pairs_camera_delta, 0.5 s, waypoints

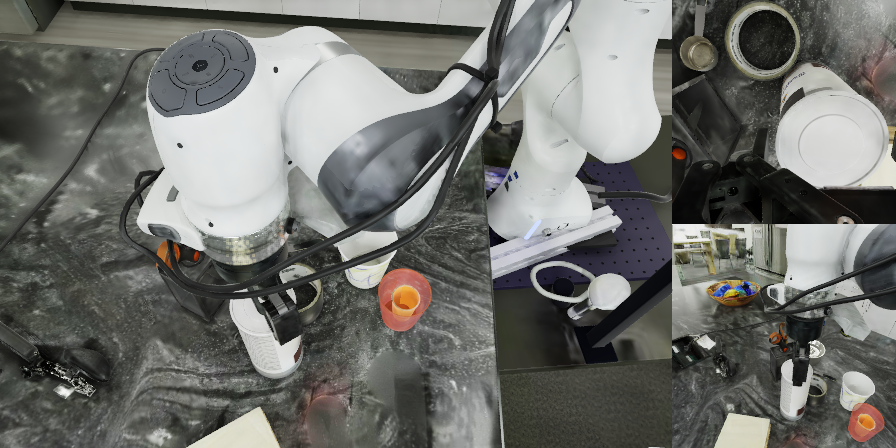R -85 93 598, 0 55 84, 52 72 -47, 88. Camera 722, 0 -55 -83

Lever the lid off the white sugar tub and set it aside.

position x=-2 y=+2 z=+1 rotation rx=-0.2 ry=+0.2 rz=-0.1
